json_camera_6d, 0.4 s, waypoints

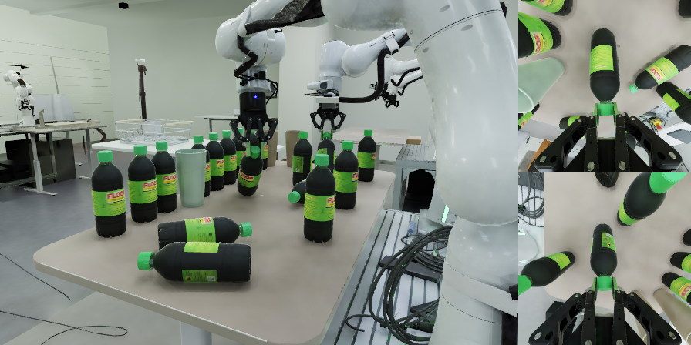R 259 -137 1344, -3 99 14, -98 -6 21, 32. L -12 -58 985, 4 100 -1, 97 -4 22, 31. Camera 315, 1 -98 -22
{"right": {"position": [0.259, -0.137, 1.344], "rotation": [-0.212, 0.126, -0.969, -0.977, -0.058, 0.206], "gripper": 0.032}, "left": {"position": [-0.012, -0.058, 0.985], "rotation": [-0.223, 0.016, 0.975, 0.974, -0.042, 0.224], "gripper": 0.031}}

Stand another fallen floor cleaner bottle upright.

{"right": {"position": [0.250, -0.150, 1.298], "rotation": [-0.224, 0.125, -0.966, -0.974, -0.057, 0.219], "gripper": 0.000}, "left": {"position": [-0.009, -0.093, 0.985], "rotation": [-0.361, -0.049, 0.931, 0.931, -0.073, 0.357], "gripper": 0.000}}
